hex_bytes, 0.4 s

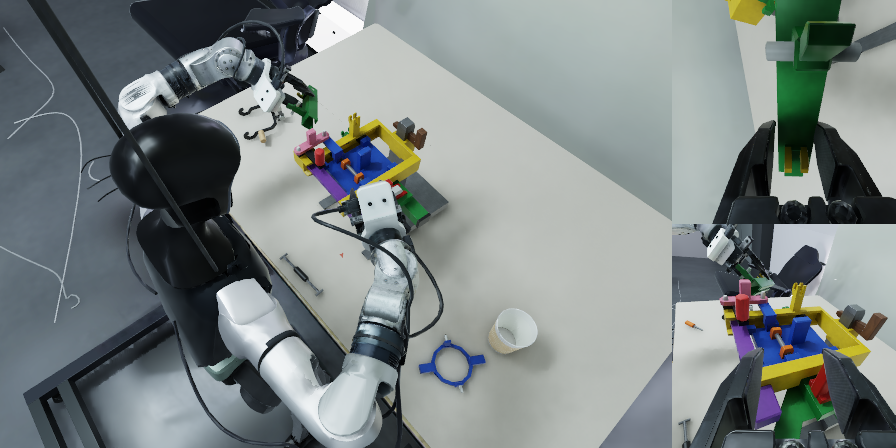R 53 550 402, -18 17 97, 97 -16 20, 40. L -62 600 670, 80 59 2, -58 79 -23, 26. Camera 824, 0 85 52, 100 0 0

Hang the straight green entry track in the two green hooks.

8008008008008008008199FB4278DCBDFA749DBFFF
